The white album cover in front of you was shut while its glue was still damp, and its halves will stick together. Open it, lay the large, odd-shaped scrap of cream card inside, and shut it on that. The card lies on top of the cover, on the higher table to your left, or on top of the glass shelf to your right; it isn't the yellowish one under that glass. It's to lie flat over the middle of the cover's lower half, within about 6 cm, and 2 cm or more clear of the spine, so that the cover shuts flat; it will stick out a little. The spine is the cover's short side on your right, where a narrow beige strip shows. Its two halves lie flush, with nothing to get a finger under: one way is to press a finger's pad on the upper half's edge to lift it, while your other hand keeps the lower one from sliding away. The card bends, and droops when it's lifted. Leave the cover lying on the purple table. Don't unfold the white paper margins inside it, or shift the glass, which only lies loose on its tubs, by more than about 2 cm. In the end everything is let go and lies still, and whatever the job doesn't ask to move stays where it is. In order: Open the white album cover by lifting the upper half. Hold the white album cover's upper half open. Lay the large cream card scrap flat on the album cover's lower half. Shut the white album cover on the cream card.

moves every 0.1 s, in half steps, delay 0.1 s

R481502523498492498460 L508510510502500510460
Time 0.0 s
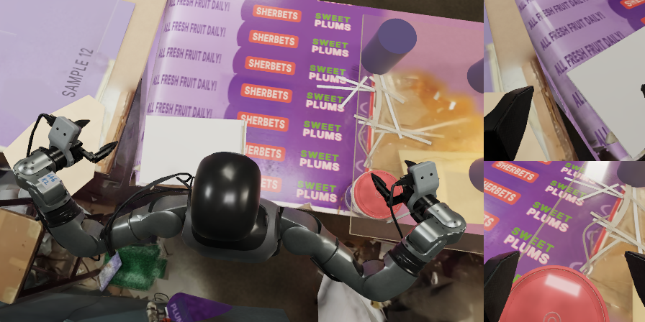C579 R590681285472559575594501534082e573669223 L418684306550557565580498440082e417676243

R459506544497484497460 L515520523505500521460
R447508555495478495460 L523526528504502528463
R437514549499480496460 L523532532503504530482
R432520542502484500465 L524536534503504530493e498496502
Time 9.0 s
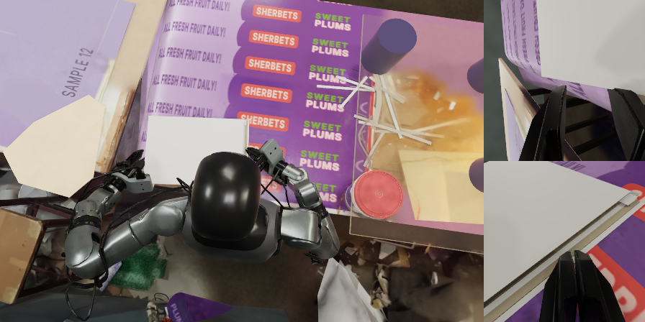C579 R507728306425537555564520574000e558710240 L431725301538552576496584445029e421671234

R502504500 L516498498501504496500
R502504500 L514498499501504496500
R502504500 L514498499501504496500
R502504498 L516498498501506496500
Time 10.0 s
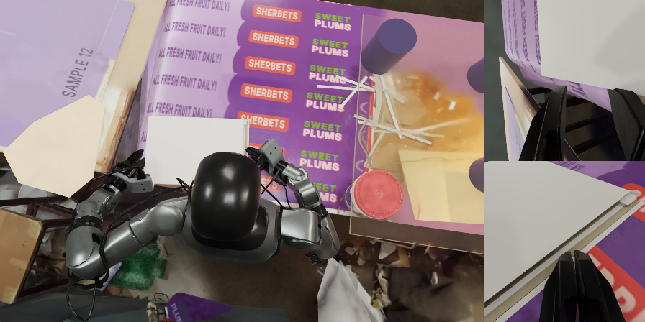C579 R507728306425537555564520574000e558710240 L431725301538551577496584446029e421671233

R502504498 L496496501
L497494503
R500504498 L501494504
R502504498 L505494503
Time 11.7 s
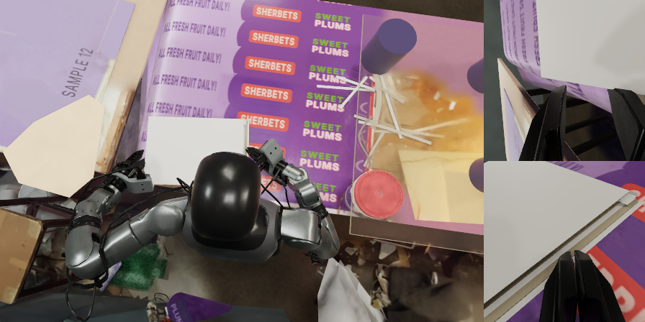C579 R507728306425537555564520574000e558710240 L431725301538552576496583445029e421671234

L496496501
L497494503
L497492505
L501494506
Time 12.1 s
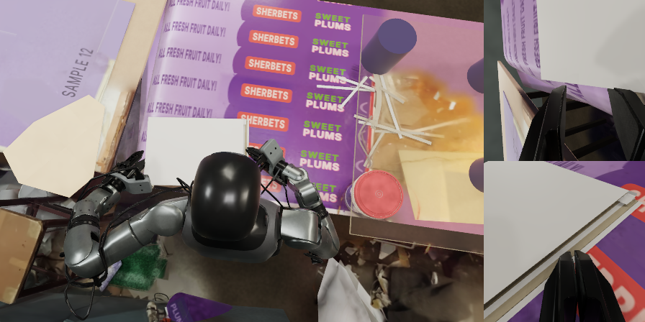C579 R507728306425537555564520574000e558710240 L432724300541552575496583444029e421671234

L505494505
L509494504
L513494503
L513494503
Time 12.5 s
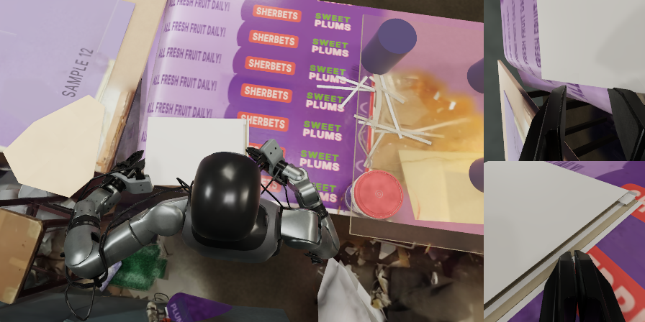C579 R507728306425537555564520574000e558710240 L432724301540552575496583445029e421671234

L513494503
L513494503
L511494504
L511494502
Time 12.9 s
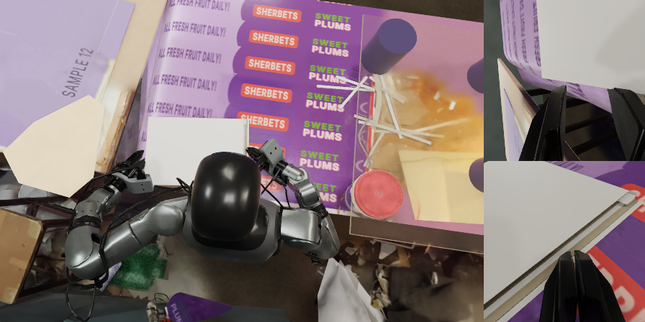C579 R507728306425537555564520574000e558710240 L432724301538553576496583445029e421670233

L511494502
L511494502
L511494502
L511494502
L509496502
L509496502
L510490500502504500500
L512484497500504502500
L512472499504506501500
R499502496 L511464504511506495500
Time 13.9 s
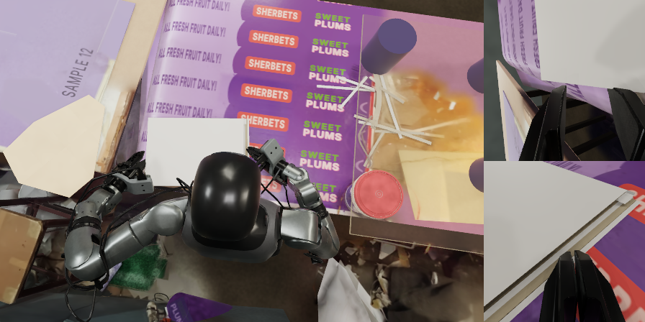C579 R507728307426538556565519573000e558710240 L432724300539554575494582444029e421670233

R499502496 L509472504511506495500
R499502496 L509482502507504494500
R497504495 L508492500503504497500
R497504495 L506494501
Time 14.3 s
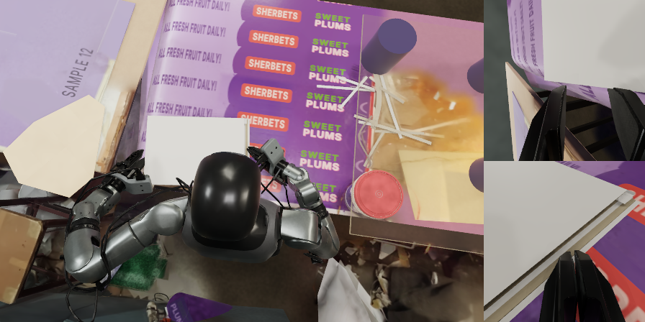C579 R508728307426538556565519573000e558710240 L433720300540551576494585447029e422669232

R497504495 L506494501
R497504495 L506494501
R497504495 L506494501
R497504495 L506494501
R497504495 L508476498514510491500
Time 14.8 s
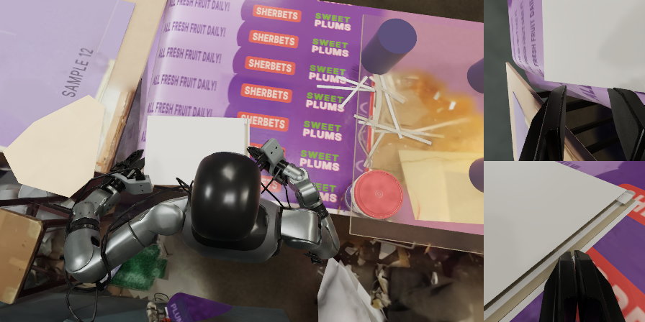C579 R508728307426538556566519573000e558710240 L433720300540550576494585447029e422669232

R497504495 L510458498526518486500
R497504495 L511446495531524481500
R497504495 L513444493531524481500
R497504495 L512444491530524479500
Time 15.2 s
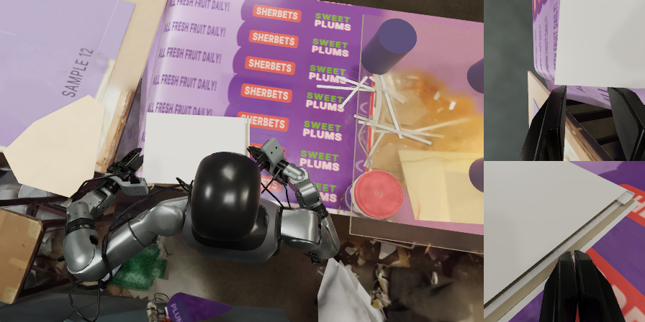C579 R508728307427538556566518573000e558710240 L433713301550536579496592460029e422671232

R497504495 L514444491530524479500
R496504493 L512466491517518486500
R494504493 L508486492506510492500
R494504493 L505500493
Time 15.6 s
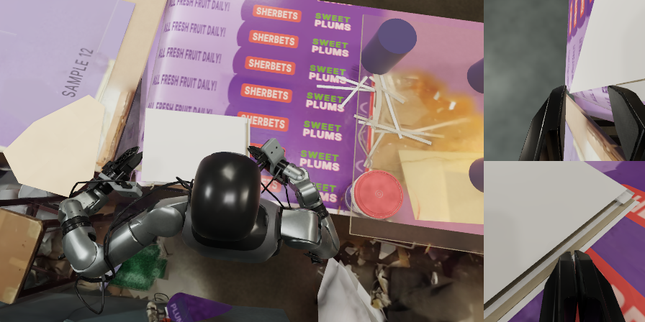C579 R508728307427538557566518573000e558710240 L435705300561517577503597476029e421675233

R494504493 L503502497
R494504493 L503502497
R494504493 L503502497
R494502493 L503502497
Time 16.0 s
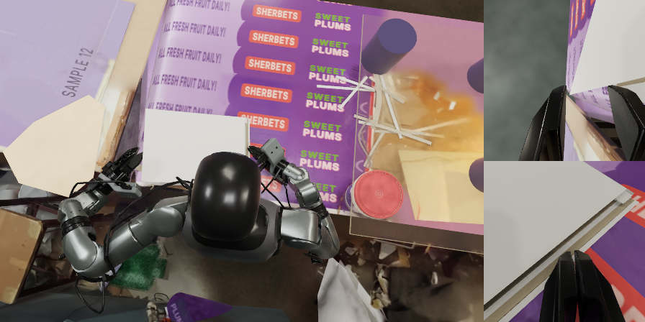C579 R508728307427538557566518573000e558710240 L435705300562516577503597477029e421676233

R494504493 L503502497
R494504493 L509478496508508492500
R494502493 L517456494521516483500
R494504493 L515464495517514486500
R494504493 L509488494505508495500
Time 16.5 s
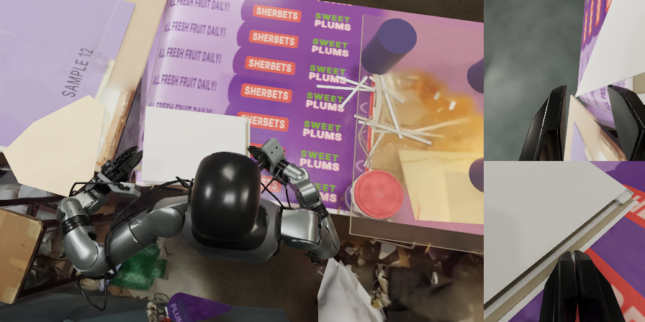C579 R508728308427538557566518573000e558710240 L436699300566505575509599486029e421677234

R494502493 L505504495
R494504491 L503506495
R494504491 L503506497
R494502493 L503506497
R494504491 L503506497
R494504491 L503506497
R494502493 L518478496503506497500
R494504493 L532452497510510492500
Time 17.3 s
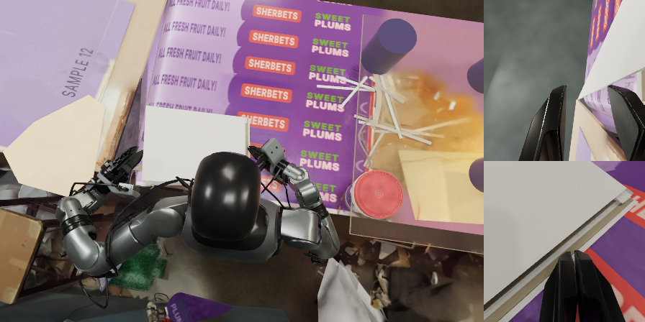C579 R508728308427538557566518573000e558710240 L437698299567502574510599487029e421678233

R494502493 L536442498514510489500
R494502491 L545442498513514495500
R492504492 L551444497510516500500
R492502492 L554444496509518504500
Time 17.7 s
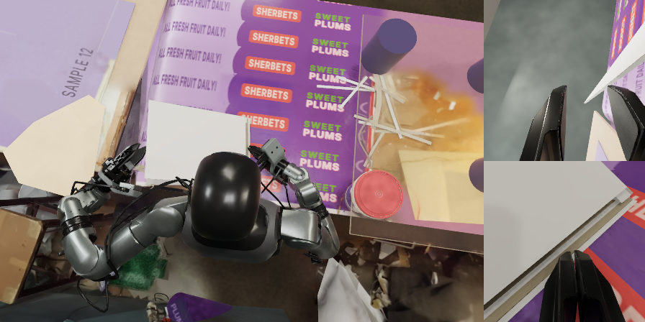C579 R508728308427538557567518572000e558710240 L442686299570490571517598497029e422675232

R492504492 L559448497510522506500
R492502492 L563450498510524510500
R492502492 L563456498510522510500
R492502492 L566462500511522514500
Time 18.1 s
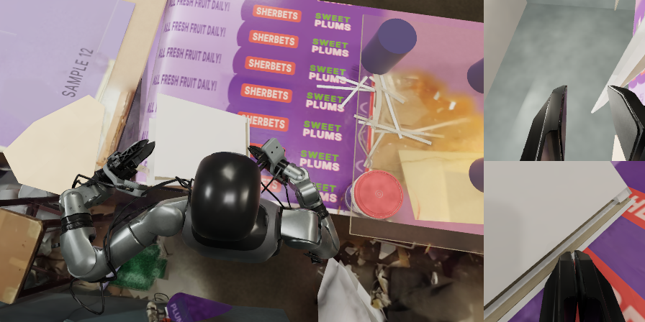C579 R508728308427538557567518572000e558710240 L451674299576482562519598505028e422671232

R492502492 L568464503514524515500
R492502492 L560476503512520516500
R492502492 L561482505515520519500
R492502492 L563482508520520524500
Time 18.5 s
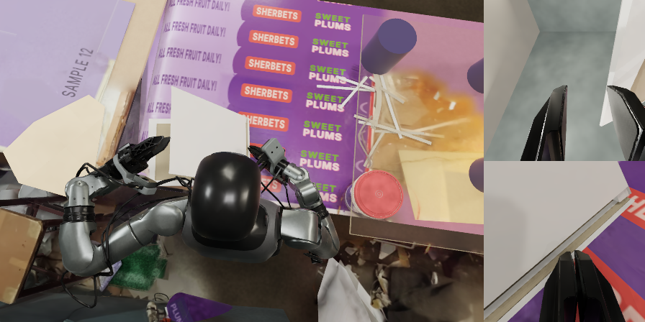C579 R508728308427538557567518572000e558710240 L462664298584477549519597514028e420668236

R492502492 L570482509524524525500
R492502492 L568488511527520527500
R506476499505492515500 L566492512528518524500
R520452508514486528500 L565496514530518524500
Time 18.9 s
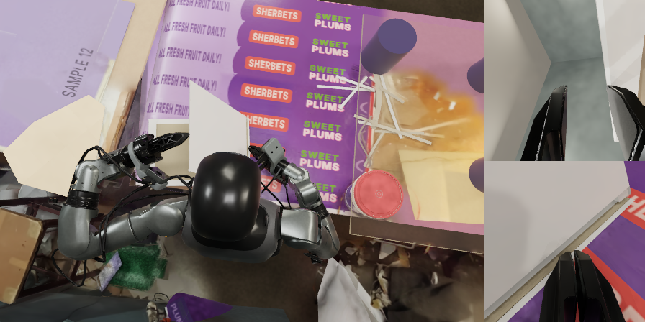C579 R508728308427538557566518573000e558709240 L474657298592476530516595528028e417667245

R521438510522488534500 L569498517526514523500
R521428520528498533500 L574500520521510522500
R513438513525500529500 L562480521518504508500
R510440510525500527500 L559468524517496502500
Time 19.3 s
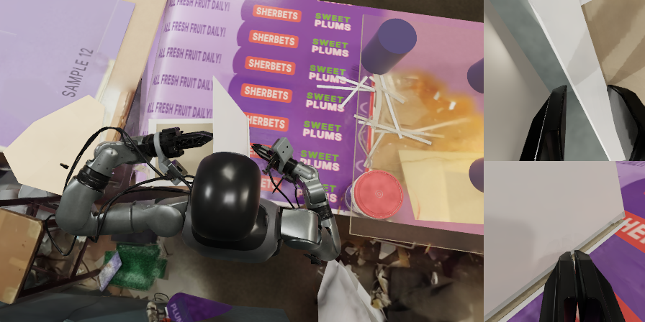C579 R511721308419520555558523578000e559709239 L489658297598488512507592538029e417664257

R510440510525500527500 L564472522511492504500
R510440508523500528500 L566472522509492502500
R512438508525502529500 L560474521506490501500
R512438508525502529500 L548476524506488499500
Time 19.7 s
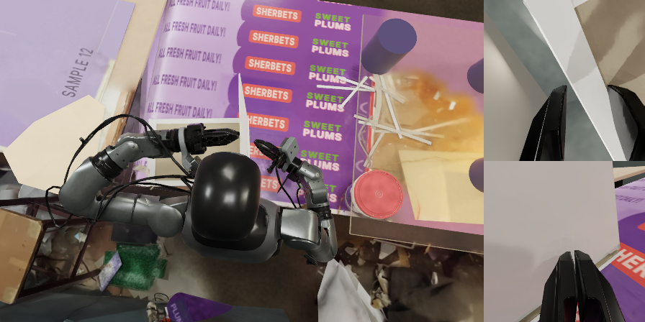C579 R512713309417501556554524581000e557710238 L502656298599492509504591541029e419661267

R512444508522502526500 L538478522504488499500
R509462504516500517500 L530480522506488499500
R507474503510500508500 L523482521506490499500
R504482501507500503500 L519484522505490497500
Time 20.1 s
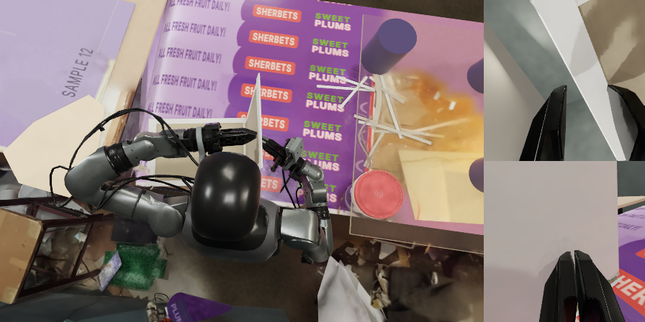C579 R513707310418486556552524582000e555711238 L510656298599495509501591541029e422659274

R502484502507500503500 L511482522505490497500
R500484502507500503500 L503476522505490497500
R500484502507500503500 L496470519505490495500
R500488500506500501500 L494468520507490494500
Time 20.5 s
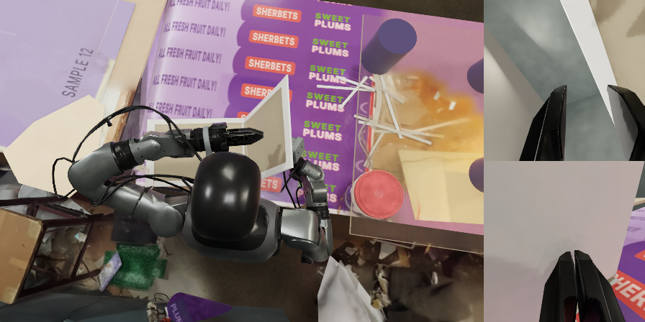C579 R514706310418485556552524582000e555711238 L513655298599496509500591541029e424658277

R500490500 L494470520507490494500
R500494500 L495470522507490494500
L493468522505492495500
L493472522505492495500
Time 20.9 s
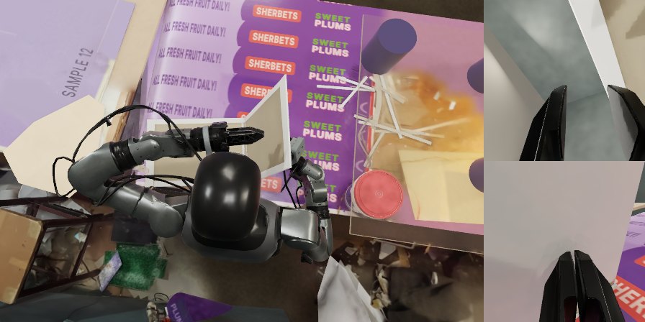C579 R514705310418484556552522583000e555711238 L513653298599495510500591541029e424657277

L494476520505492497500
L494480520505492497500
L494480520505492495500
L494480520505490495500
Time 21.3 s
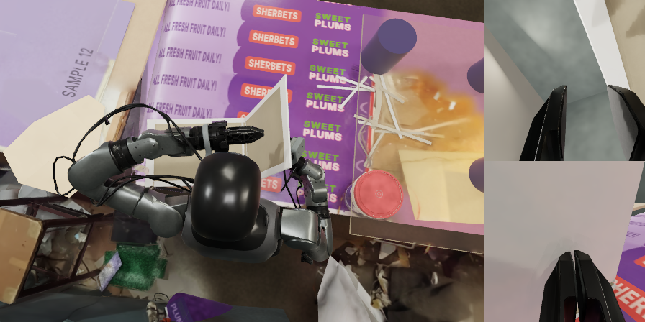C579 R514705310418484555552522583000e555711238 L513653298599496509500591541029e424657277

L494480520507490494500
L495484515505492495500
L496490511
L497494505
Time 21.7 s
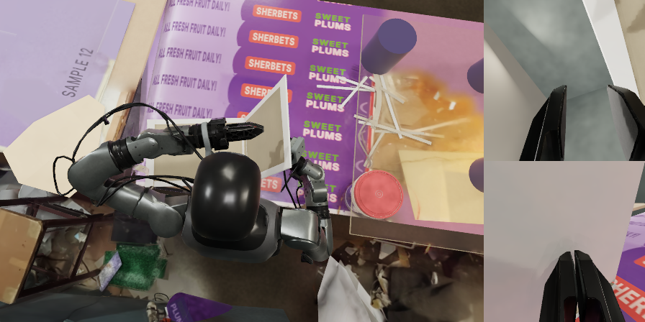C579 R514705310418484555552522583000e555711238 L512651300599494513500591542029e424657277

L498496502
hold
hold
hold
L470500503500498500511
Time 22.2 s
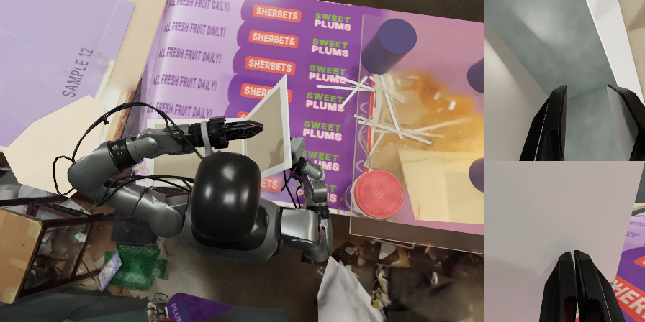C579 R514705310418484555552522583000e555711238 L512650300599493513500590543029e424657276

L440500505500498498511
L423504503500498498505
L430526509497492497500
L435540521494484493500
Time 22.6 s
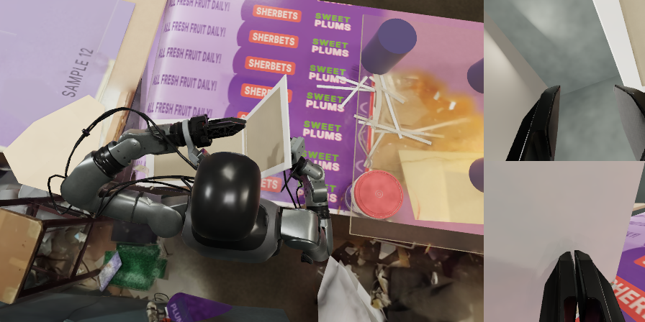C579 R514705310418484555552522583000e555711238 L502649302598490517501589545039e420660269

L439550528493480489500
L464538514494490493500
L463538510495488495500
L453542510494482493500
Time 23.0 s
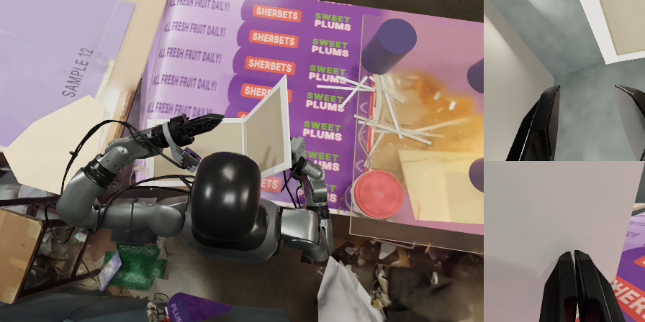C579 R514705310418484555552522583000e555711238 L491655306595485528501590544039e417664260

L438552516492476490500
L462538506492486494500
L461538500492486494500
L450542497490482494500
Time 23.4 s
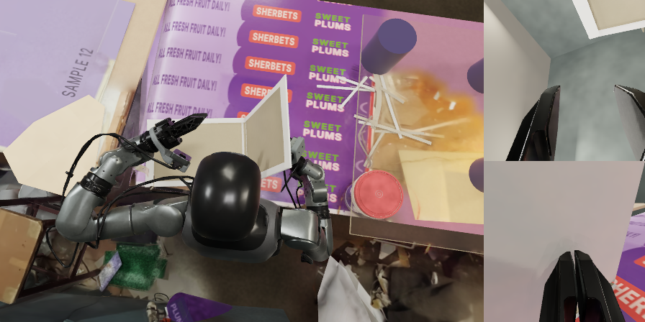C579 R514705310418484555552522583000e555711238 L481661309589480542500590543039e416666251

L438552497488476492500
L464538496491488496500
L465538489489488496500
L451542484487484495500
